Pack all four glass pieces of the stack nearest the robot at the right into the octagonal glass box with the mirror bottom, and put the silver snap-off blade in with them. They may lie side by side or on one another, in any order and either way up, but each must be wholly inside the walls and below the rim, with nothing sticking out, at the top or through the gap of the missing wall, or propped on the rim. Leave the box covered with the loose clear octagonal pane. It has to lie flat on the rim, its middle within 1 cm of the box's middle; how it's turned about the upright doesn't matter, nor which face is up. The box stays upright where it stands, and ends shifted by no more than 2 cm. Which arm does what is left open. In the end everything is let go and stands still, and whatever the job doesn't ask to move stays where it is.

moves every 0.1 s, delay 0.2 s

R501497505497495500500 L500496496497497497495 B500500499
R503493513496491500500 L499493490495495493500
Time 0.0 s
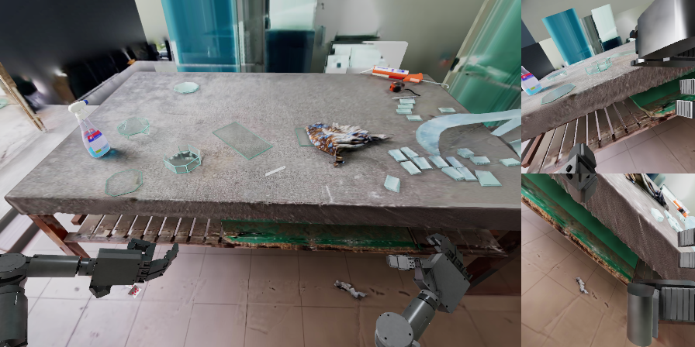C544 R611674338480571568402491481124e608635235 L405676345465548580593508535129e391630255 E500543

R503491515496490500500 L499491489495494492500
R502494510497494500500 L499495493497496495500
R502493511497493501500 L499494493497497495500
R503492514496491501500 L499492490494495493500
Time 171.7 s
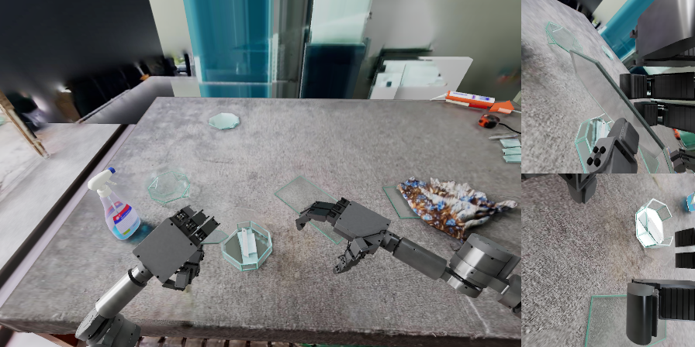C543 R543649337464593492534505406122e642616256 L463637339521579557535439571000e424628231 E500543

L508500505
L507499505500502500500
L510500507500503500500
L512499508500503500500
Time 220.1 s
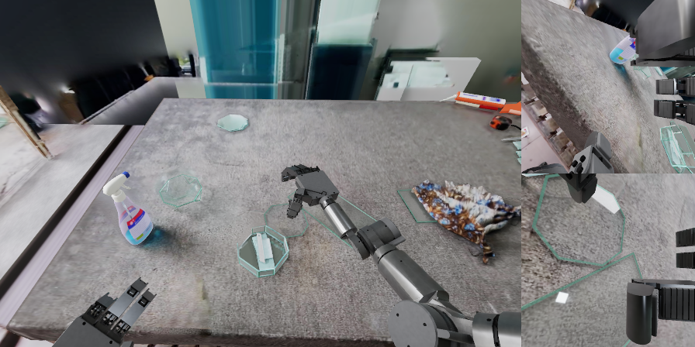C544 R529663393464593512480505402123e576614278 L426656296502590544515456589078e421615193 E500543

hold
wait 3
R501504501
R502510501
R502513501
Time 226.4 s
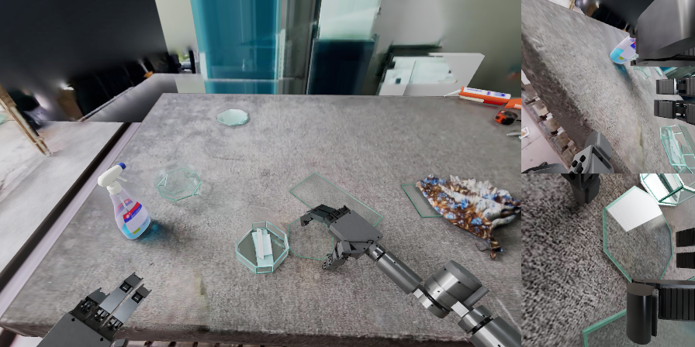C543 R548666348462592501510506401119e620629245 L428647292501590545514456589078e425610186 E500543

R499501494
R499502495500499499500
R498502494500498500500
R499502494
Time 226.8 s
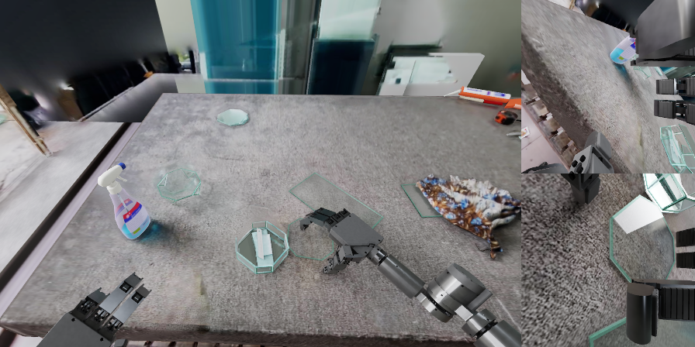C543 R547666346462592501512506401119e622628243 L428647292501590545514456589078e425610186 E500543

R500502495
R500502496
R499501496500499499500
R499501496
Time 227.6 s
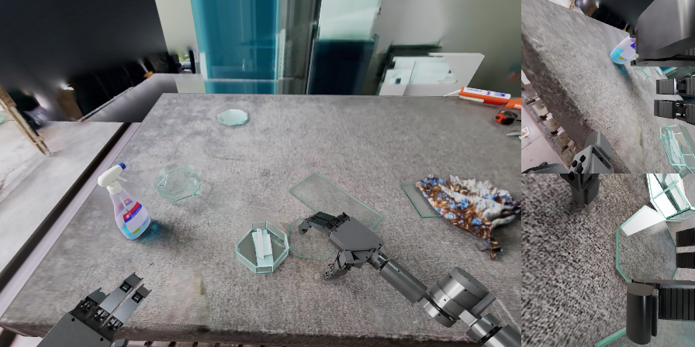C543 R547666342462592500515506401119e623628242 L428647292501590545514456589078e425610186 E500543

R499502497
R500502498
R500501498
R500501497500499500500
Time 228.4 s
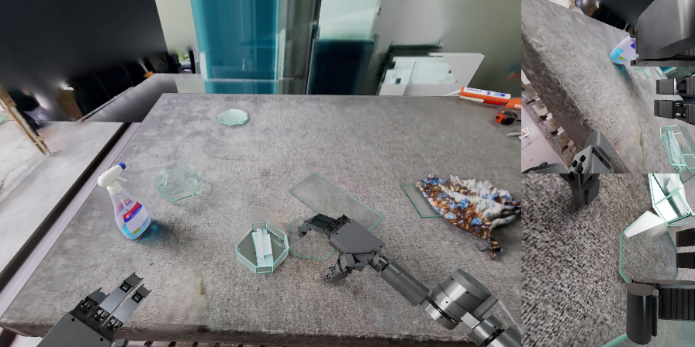C543 R546666340461592499516506402118e624628241 L428647292501590545514456589078e425610186 E500543

Re504499502
R501502500
R500502500
hold
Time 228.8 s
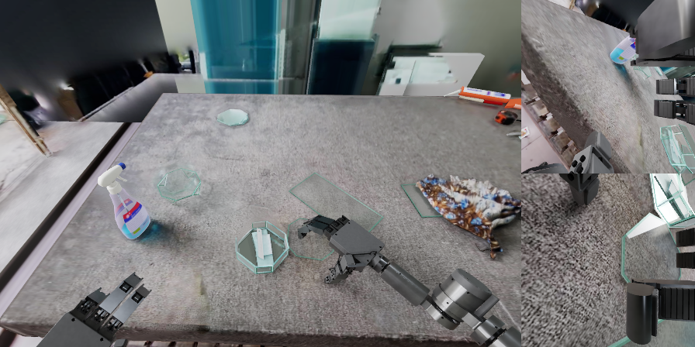C543 R546666339462592498517504402120e625628241 L428647292501590545514456589078e425610186 E500543

R500500500
hold
hold
hold
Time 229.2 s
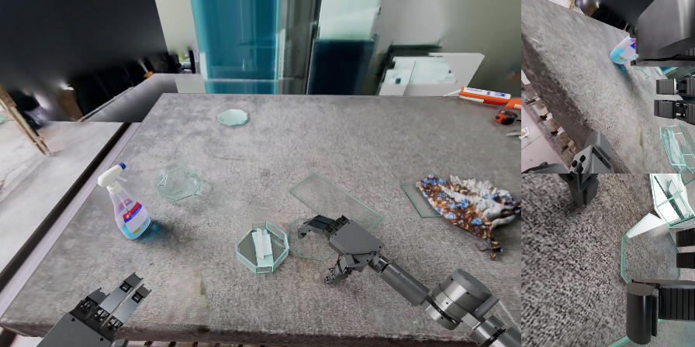C543 R546666339462592498517505402121e626627242 L428647292501590545514456589078e425610186 E500543

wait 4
R498490506
R497479511
R498484514500501500500
R498495514500502500500
R498498514
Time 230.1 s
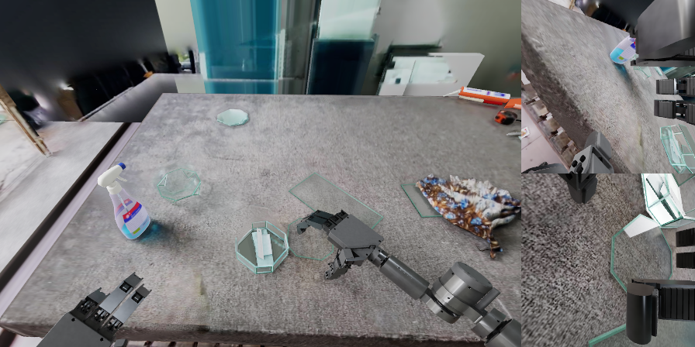C543 R545661343463593498517505402122e628627245 L428647292501590545514456589079e425610186 E500543

R498498514500502501500
R498498515
R497498513500502500500
R498498513
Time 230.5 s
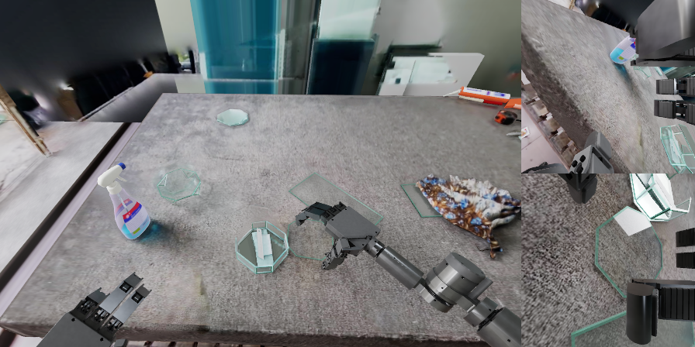C543 R544660348463593499515504401122e626627249 L428647292501590545514456589079e425610186 E500543

R498499514500502500500
R498499515500503500500
R498499514
R498499514500502501500
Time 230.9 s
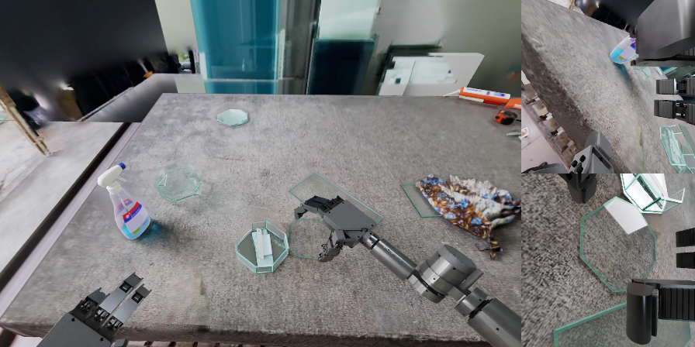C543 R543660354462593499511504401122e623626254 L428647292501590545514456589079e425610186 E500543

R498499514
R497500513501502500500
R498500513
R497499513500502500500
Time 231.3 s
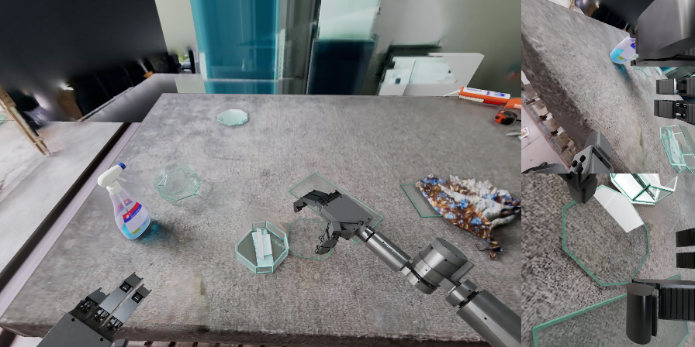C543 R543660359462593501508504400122e620626257 L428647292501590545514456589079e425610186 E500543

R498499515
R498499515500502501500
R498499514500502501500
R497500513500502500500
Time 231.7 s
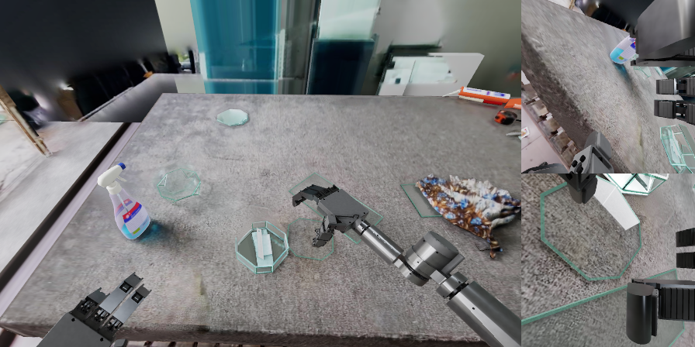C543 R542660365462593502506504400122e616626260 L428647292501590545514456589079e425610186 E500543

R498500512
R499499507
R499499507500501500500
R499500508500502500500
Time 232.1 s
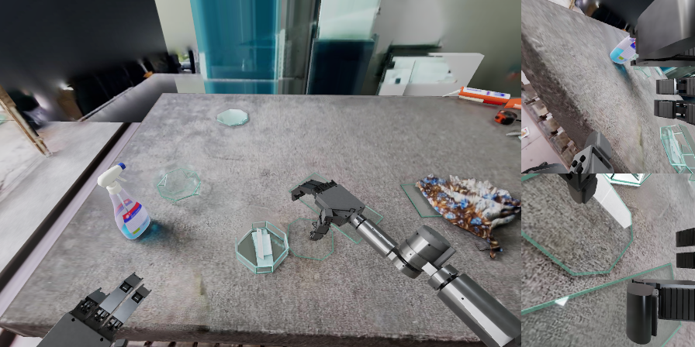C543 R541659370462593503504504400122e612626264 L428647292501590545514456589079e425610186 E500543

R499500508
R499500508
R498500507500501500500
R498499506
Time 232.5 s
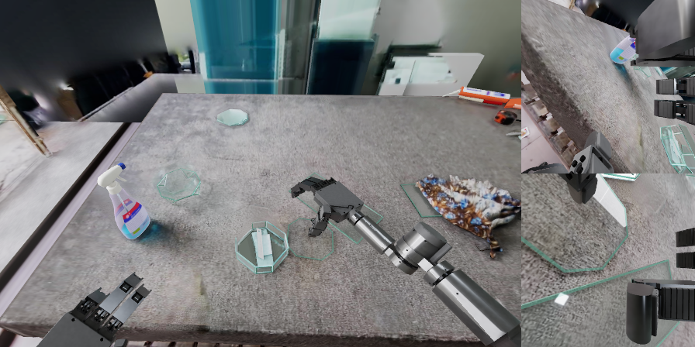C543 R541659373462593503502504400122e610625265 L428647292501590545514456589079e425610186 E500543

R499500506
R500500506500501500500
R499500505
R499500504
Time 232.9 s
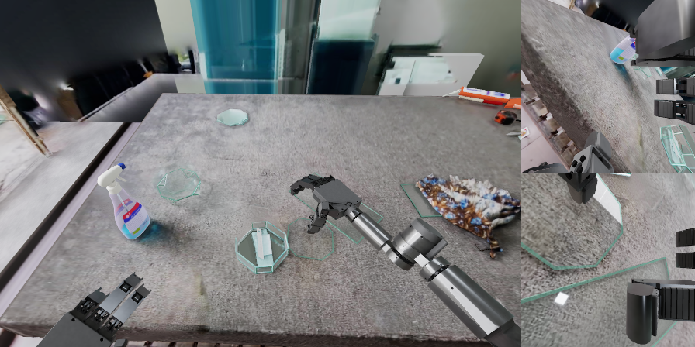C543 R540659376462593504501504400122e608624267 L428647292501590545514456589079e425610186 E500543

R500500503501501500500
R499500503
R498500503
R499500503
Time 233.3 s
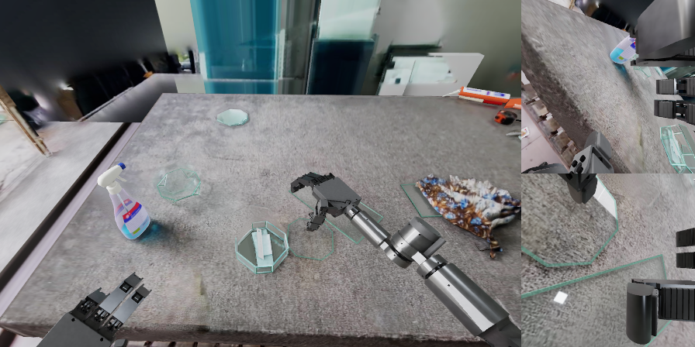C543 R540659377463593505499505400122e606624268 L428647292501590545514456589079e425610186 E500543

R500499503
R500500503
R499500503500501501500
R499500502
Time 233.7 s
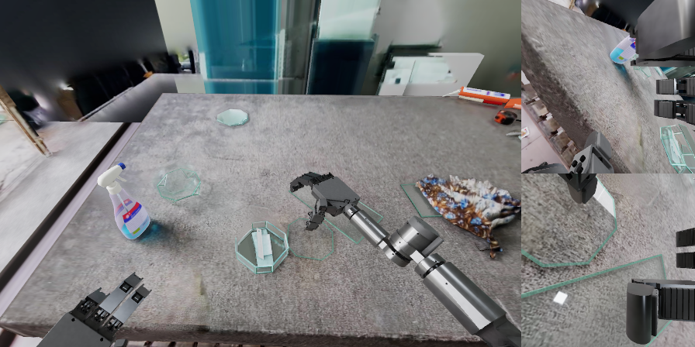C543 R540659378463593505499505400122e605624268 L428647292501590545514456589079e425610186 E500543

R499500502
R500500503
R500500503
R500500502
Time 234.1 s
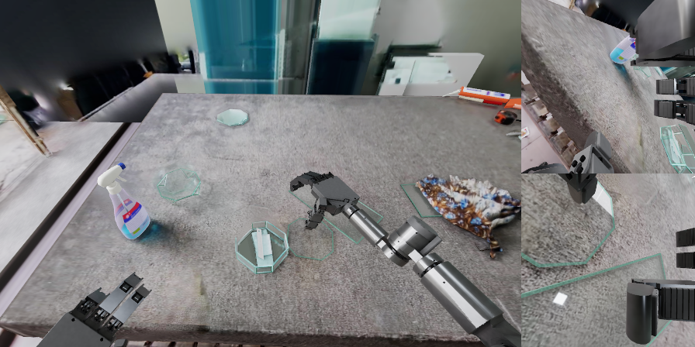C543 R540659379462592505498505400122e604624269 L428647292501590545514456589079e425610186 E500543

R499500502
hold
hold
hold
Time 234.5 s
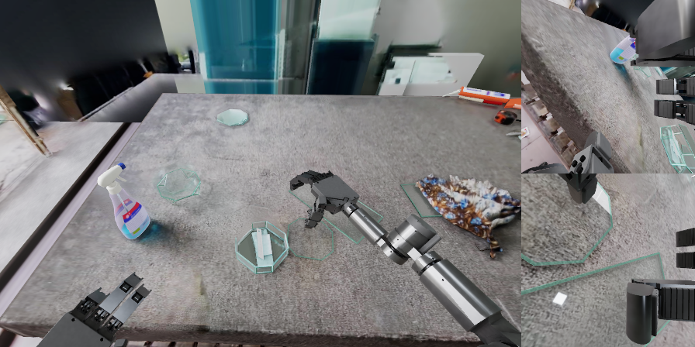C543 R539659380462592505498505400122e603623270 L428647292501590545514456589079e425610186 E500543

hold
R501505501
R502511501
R500511500
R498508500
R498506500
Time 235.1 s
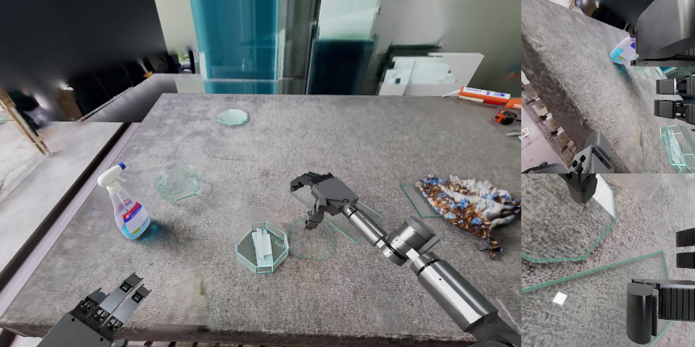C543 R540662380462592505498505400123e601623270 L428647292501590545514456589079e425610186 E500543

R498506500
R499505501
R499504501
R498503500
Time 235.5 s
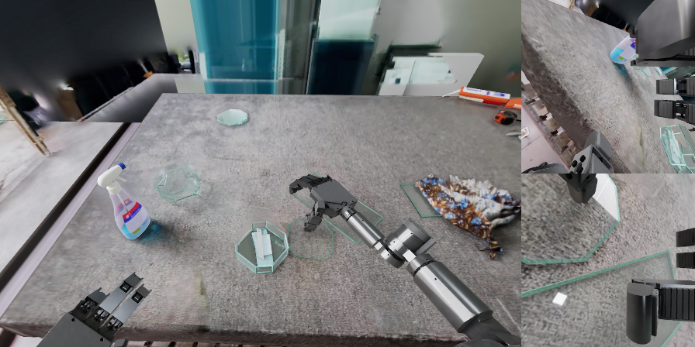C543 R539664380462592505498505400123e598622270 L428647292501590545514456589079e425610186 E500543

R498503500
R502502495
R506502490
R506503491
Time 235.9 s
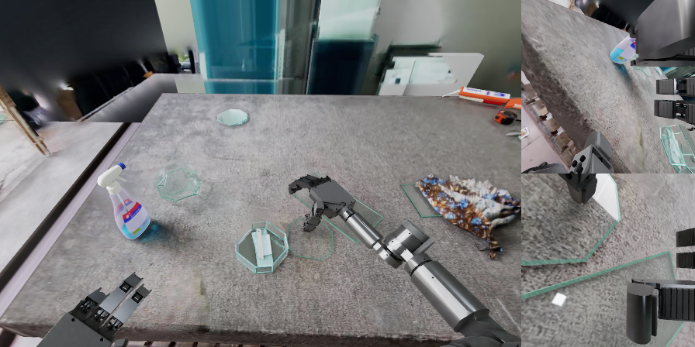C543 R539665380462592505498505400123e597622270 L428647292501590545514456589079e425610186 E500543

R506503491
R507502489
R506503491
R502503490
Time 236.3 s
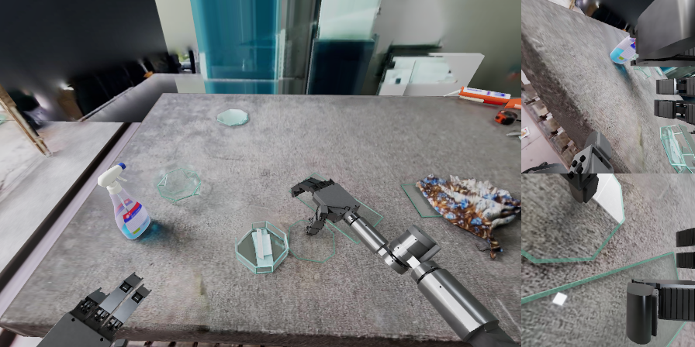C543 R541665377462592506499505400122e600625266 L428647292501590545514456589079e425610186 E500543

R501502488500499499500
R501503487
R501503487500498500500
R499502486
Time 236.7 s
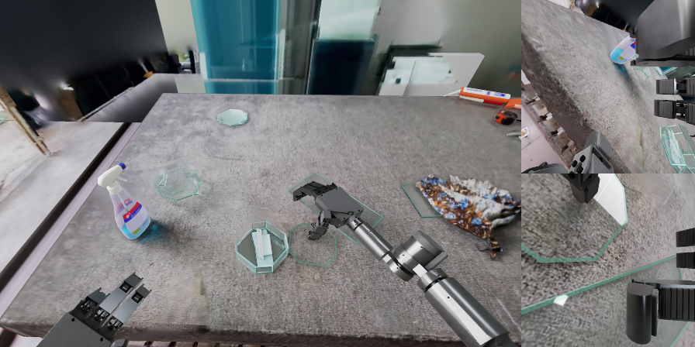C543 R542665372462592505499506400121e603626262 L428647292501590545514456589079e425610186 E500543

R499503486500498500500
R499503486499498500500
R500502486499498499500
R500502485500498499500
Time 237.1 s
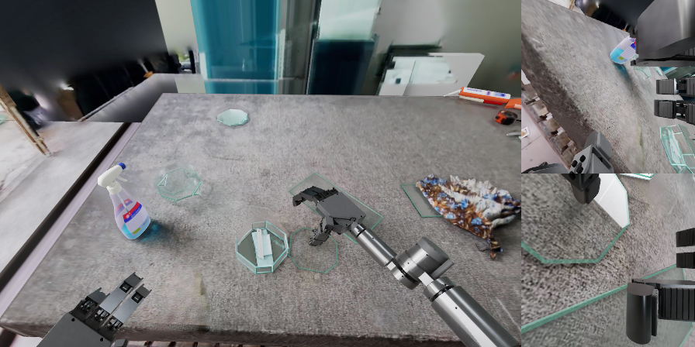C543 R542665367461592504502505400119e606628258 L428647292501590545514456589079e425610186 E500543

R500503485500498500500
R500503486500498500500
R500502486500498499500
R500502485500498499500
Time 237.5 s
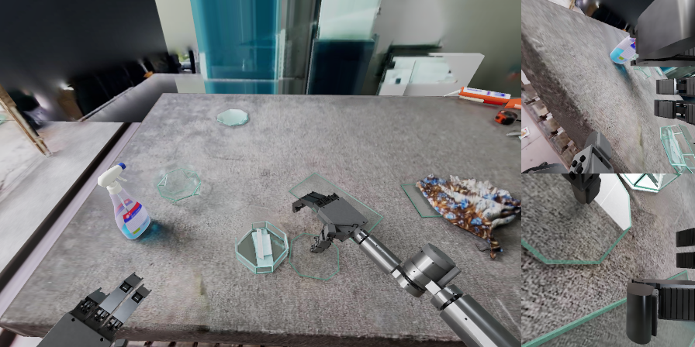C543 R542665361461592503505505400119e610629254 L428647292501590545514456589079e425610186 E500543

R500502485500498500500
R500502485500498500500
R499502486500497500500
R499502486
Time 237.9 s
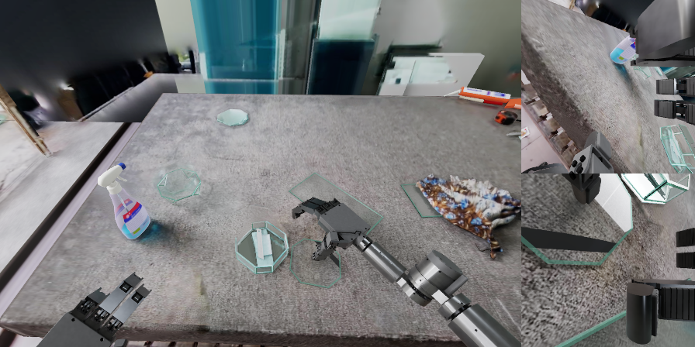C543 R541665355461592502508505400119e613629250 L428647292501590545514456589079e425610186 E500543

R500502486500498499500
R497502486500497499500
R495502487500496499500
R495502487500495500500
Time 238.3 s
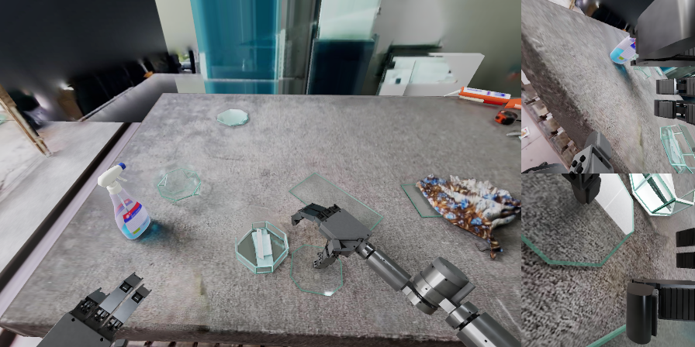C543 R541665349461592500512505401119e616629247 L428647292501590545514456589079e425610186 E500543

R495502487500495500500
R494502487500495500500
R493503487500495499500
R494502488500496499500
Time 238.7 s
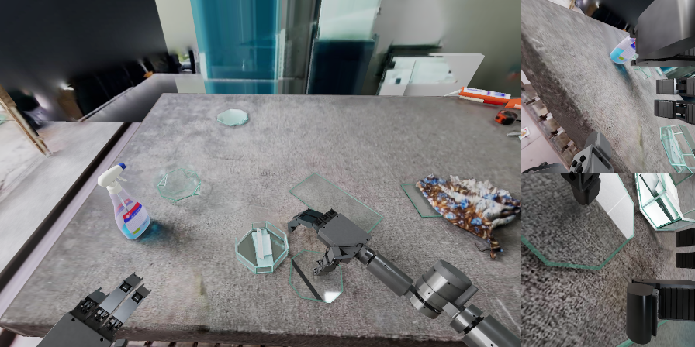C543 R538665343461592498519506402118e619629246 L428647292501590545514456589079e425610186 E500543

R494502488500496500500
R493503488500495500500
R491502489500495500500
R491502490500495499500
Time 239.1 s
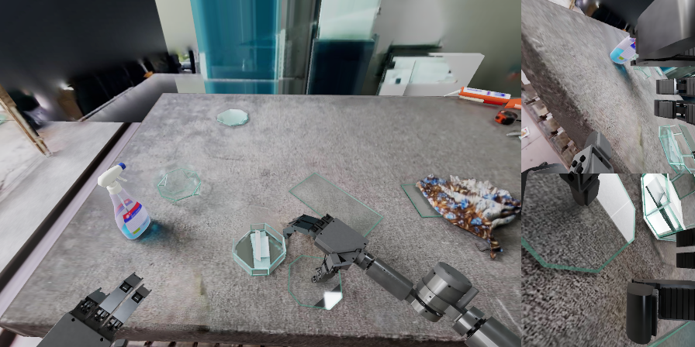C543 R535665338461592495526506404118e621628246 L428647292501590545514456589079e425610186 E500543

R490502491500495499500
R491502492500495499500
R491501492500495500500
R492502493500496500500
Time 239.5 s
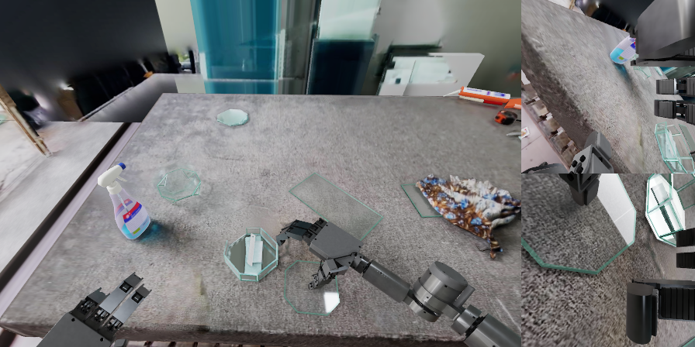C543 R531665334462592492533505406120e623628248 L428647292501590545514456589079e425610186 E500543

R493501495500497499500
R494501495500497499500
R494501495500497500500
R494502496500497500500
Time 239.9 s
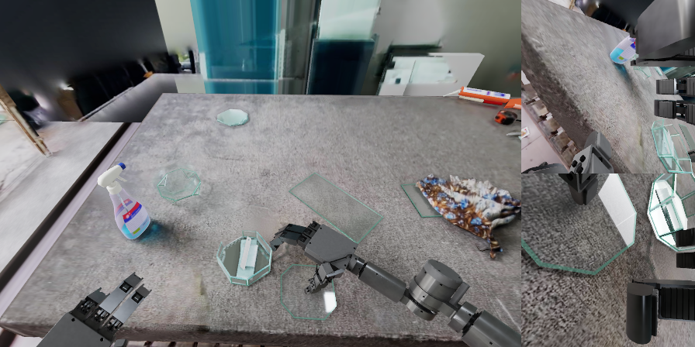C543 R528665331462592490538505408121e623627250 L428647292501590545514456589079e425610186 E500543

R495502496
R496501496501498500500
R496501496
R497502498500498499500e503499505
